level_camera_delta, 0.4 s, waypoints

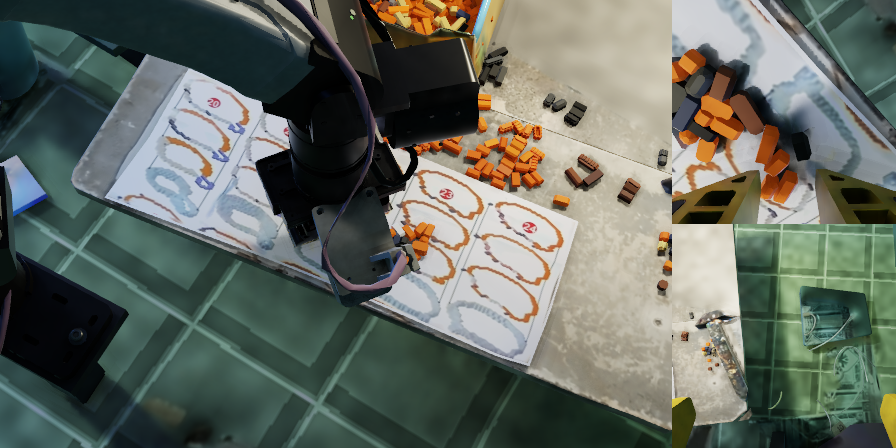R 429 401 203, 23 87 44, 88 1 -47, 94. L -6 695 329, 1 100 0, -93 1 -38, 28. Camera 717, 0 91 42, 100 0 0

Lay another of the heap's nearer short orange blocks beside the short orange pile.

R500500500 L503503502500500502501
